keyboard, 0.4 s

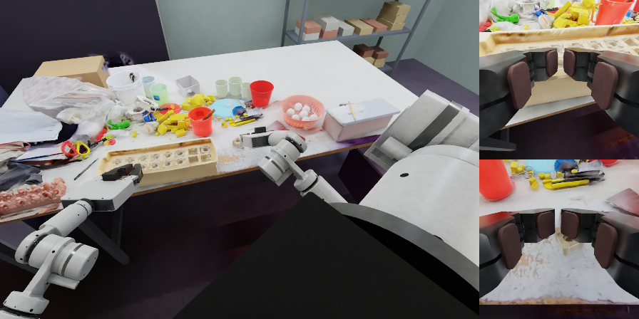R 43 704 777, -23 62 75, 97 8 24, 13. L -415 682 575, 3 47 88, 100 -1 -3, 22. Base. Head -42 48. Camera 785, -1 74 67, 100 1 0

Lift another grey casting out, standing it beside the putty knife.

R> f7 L> x1
